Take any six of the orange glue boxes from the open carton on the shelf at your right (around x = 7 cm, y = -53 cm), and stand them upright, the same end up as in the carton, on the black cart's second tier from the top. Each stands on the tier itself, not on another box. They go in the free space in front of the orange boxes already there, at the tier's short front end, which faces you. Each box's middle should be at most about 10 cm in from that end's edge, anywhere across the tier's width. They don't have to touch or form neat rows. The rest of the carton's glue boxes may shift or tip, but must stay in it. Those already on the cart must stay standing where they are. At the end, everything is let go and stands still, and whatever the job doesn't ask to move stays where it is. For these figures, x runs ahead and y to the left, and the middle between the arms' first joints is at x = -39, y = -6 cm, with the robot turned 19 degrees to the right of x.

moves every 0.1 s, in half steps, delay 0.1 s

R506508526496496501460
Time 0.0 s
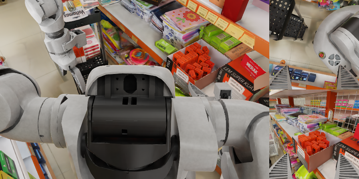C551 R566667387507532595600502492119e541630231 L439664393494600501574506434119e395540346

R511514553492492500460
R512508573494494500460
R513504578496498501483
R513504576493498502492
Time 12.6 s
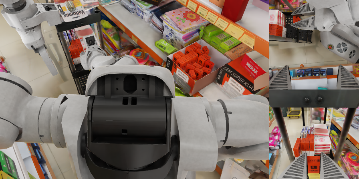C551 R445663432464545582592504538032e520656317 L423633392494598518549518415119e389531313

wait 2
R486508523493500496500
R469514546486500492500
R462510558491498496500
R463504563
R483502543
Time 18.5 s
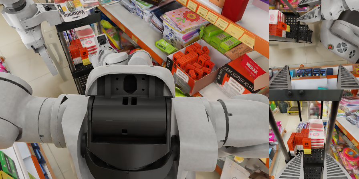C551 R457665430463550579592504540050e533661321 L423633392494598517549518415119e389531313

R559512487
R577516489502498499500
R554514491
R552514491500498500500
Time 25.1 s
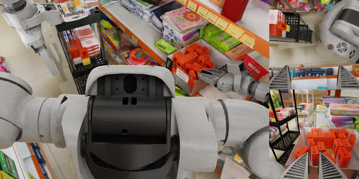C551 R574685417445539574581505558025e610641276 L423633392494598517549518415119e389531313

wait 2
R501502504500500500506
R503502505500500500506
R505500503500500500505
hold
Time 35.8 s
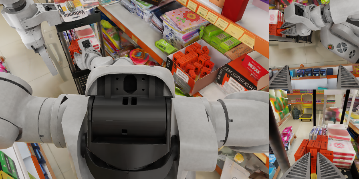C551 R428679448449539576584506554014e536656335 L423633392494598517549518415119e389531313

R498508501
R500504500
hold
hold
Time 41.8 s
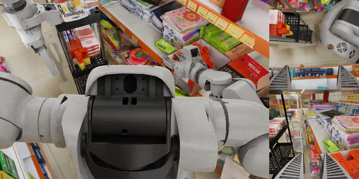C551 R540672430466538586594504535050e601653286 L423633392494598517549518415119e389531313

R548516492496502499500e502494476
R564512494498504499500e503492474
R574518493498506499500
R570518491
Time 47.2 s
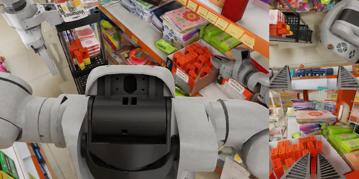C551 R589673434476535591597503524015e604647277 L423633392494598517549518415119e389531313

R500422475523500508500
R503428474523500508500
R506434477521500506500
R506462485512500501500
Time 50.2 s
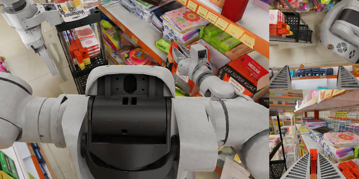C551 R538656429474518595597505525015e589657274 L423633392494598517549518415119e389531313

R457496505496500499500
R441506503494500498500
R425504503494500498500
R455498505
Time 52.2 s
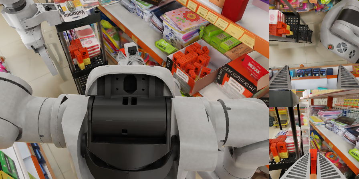C551 R482663430477534591597504523015e549668302 L423633392494598517549518415119e389531313

R444500500
R432506499499498498500
R425504501497500497500
R453498504e449486499
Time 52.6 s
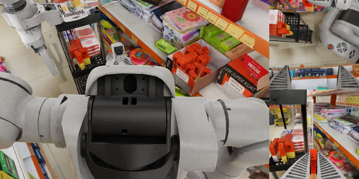C551 R470664430477537590597504524015e538666302 L423633392494598517549518415119e389531313

R450496503e448484495
R431508496496498499500
R416508497
R450498503
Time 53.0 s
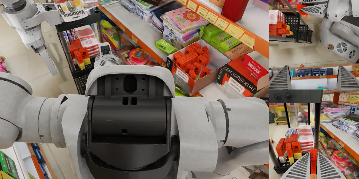C551 R458665430477538589597504524015e529663303 L423633392494598517549518415119e389531313

R459498522500500500500
R456502542e459476531
R461498537e464478526
R474498545
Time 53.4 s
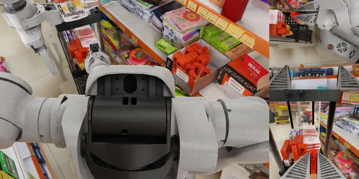C551 R450666436477539589597504524015e522660308 L423633392494598517549518415119e389531313

R482502561
R482502568
R479504565
R482514553
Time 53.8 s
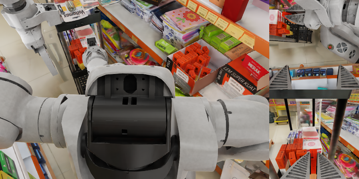C551 R447668448477539589597504523015e520657315 L423633392494598517549518415119e389531313

R485522544
R487526536e512494540
R489524532e516496541
R496512524
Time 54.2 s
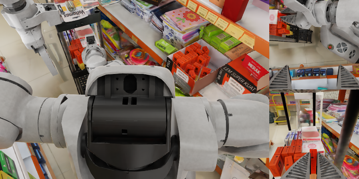C551 R445674455477539589597504524015e520655321 L423633392494598517549518415119e389531313

R495512517
R492516514
R489516512
R491512510e512498524
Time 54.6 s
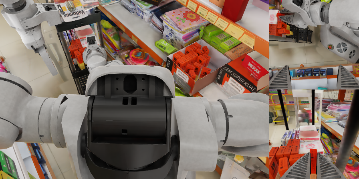C551 R444677459477538590597504523015e521655325 L423633392494598517549518415119e389531313

R492508506e515500522
R502506507
R499510502
R496512501
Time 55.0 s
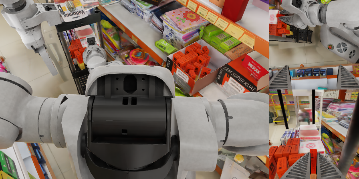C551 R444679460477538590597504523015e523655327 L423633392494598517549518415119e389531313

R494512498
R494508498
R494504498e511500513
R494502498e509500513
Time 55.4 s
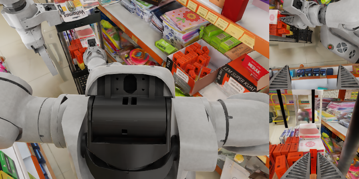C551 R443680459477538589597504524015e523655327 L423633392494598517549518415119e389531313

hold
hold
hold
R500500500498500499511
R499500498498500499511
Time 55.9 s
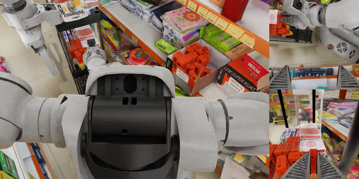C551 R443680460477538589597504524018e524655328 L423633392494598517549518415119e389531313

R501500498498500499507
R500500500
hold
hold
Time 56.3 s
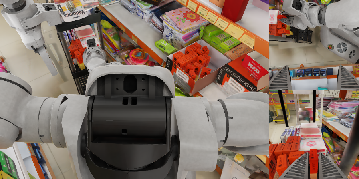C551 R443680460477539589597504524024e524655328 L423633392494598517549518415119e389531313

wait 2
R502486494
R503472488
R507464467
R515468444
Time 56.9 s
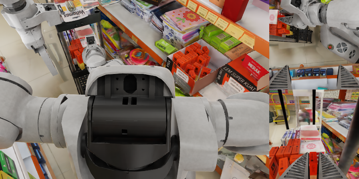C551 R444674457477538589597504523024e524655327 L423633392494598517549518415119e389531313

R511484451
R508488446
R511482435
R510480428
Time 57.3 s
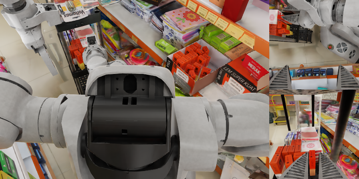C551 R448668447477538590597504523024e526658320 L423633392494598517549518415119e389531313

R525488434500496500500e503518435
R540492440e509520432
R551500445
R560506466498496499520
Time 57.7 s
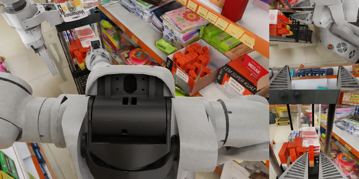C551 R454665436475538589597504525024e529662311 L423633392494598517549518415119e389531313

R572512486498494499520
R573518490499494498511e547520477
R548514490e528512478
R551516488498496499500
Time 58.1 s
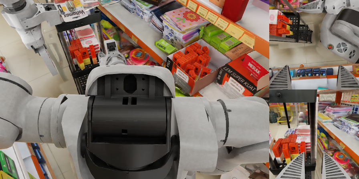C551 R467666434473538588596504528043e537666307 L423633392494598517549518415119e389531313

R562514491
R571516490498494499500
R546514489
R549514488501496498500
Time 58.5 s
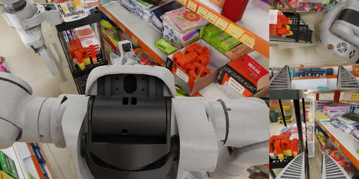C551 R480667433471538588595504530043e547668305 L423633392494598517549518415119e389531313

R557514488500494500500
R571514490498494499500e580506488
R546512489e562502493
R550510492501496498500
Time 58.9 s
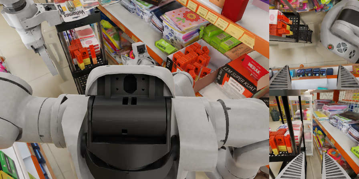C551 R492669432468539586594504533043e558669303 L423633392494598517549518415119e389531313

R564510494500496500500
R571514490500494500500
R542512488
R545514487498494499500
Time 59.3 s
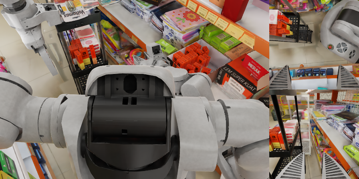C551 R505670431466539586593503535043e571668300 L423633392494598517549518415119e389531313

R557510488500494500500
R569514489500494500500
R540516488
R544516489498496499500
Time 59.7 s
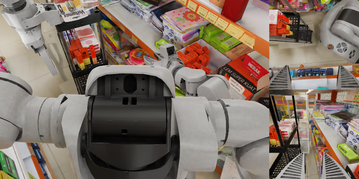C551 R517671430463538585592504538043e581664295 L423633392494598517549518415119e389531313

R557514488498494499500
R569518487498494499500
R545518487
R544518489498496499500
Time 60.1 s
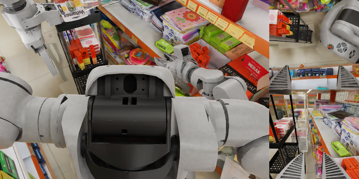C551 R529672429461538584591503541043e590660290 L423633392494598517549518415119e389531313

R556514490498494499500
R567518489498494499500
R540516488
R542518488498496501500
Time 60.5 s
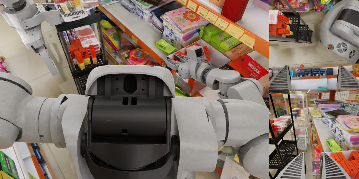C551 R540673428459539582590503543043e596656285 L423633392494598517549518415119e389531313

R558514490499494502500
R569518489498494499500
R571520490499494498500
R573518490
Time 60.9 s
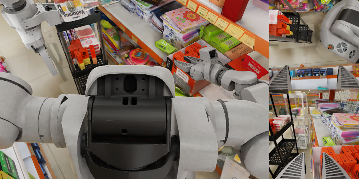C551 R553674427455538581588504547043e601652282 L423633392494598517549518415119e389531313

R567518490499496498500
R560518491498494499500
R556516492
R549514494501496498500
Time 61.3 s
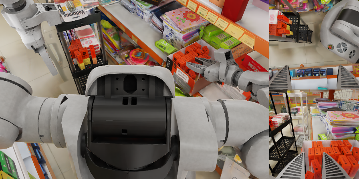C551 R566676426453538579587505549043e604649280 L423633392494598517549518415119e389531313

R539512494
R526508494
R520508495
R520508495499496498500
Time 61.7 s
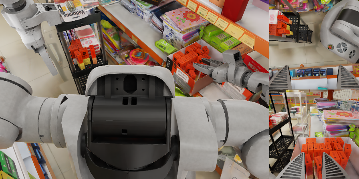C551 R572677425452538579586505550043e605648280 L423633392494598517549518415119e389531313

R520508495
R517506498
R513504497
R513504497
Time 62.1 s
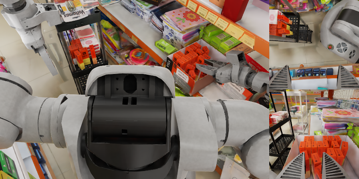C551 R575678425451539578586505551043e606647280 L423633392494598517549518415119e389531313

R511504497
R511504497
R509504496
R505506497
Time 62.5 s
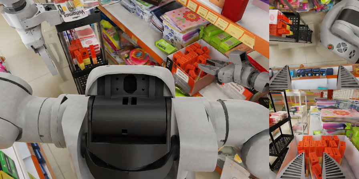C551 R577678425451539578586505551043e606647280 L423633392494598517549518415119e389531313

R501506496
R501504496
R499504496
R499504496
hold
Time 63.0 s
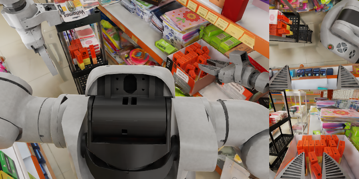C551 R577678425451539578586504551043e606647280 L423633392494598517549518415119e389531313

hold
hold
hold
R497506505500498500485
R493510511500498500485
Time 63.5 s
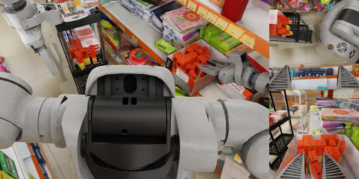C551 R578679425451539578585504552035e606647281 L423633392494598517549518415119e389531313

R490512516500500500493
R489512518
R494514517
R496516514
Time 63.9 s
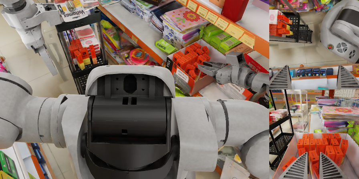C551 R575682427450540577585504552027e606648282 L423633392494598517549518415119e389531313

R497516510
R498514508
R498510508
R500508508
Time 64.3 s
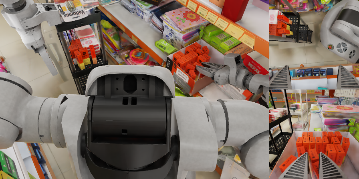C551 R575685428451539577585504552027e605648283 L423633392494598517549518415119e389531313

R500504506502500501483
R499502504502500501483
R498502501499500502493
R496502501499500502495
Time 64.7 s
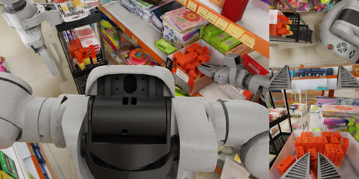C551 R575685428451539578585503552016e605649283 L423633392494598517549518415119e389531313

R496502501499500502495
R496502499499500502495
R498500499500500500505
hold
R500480500
R498456499
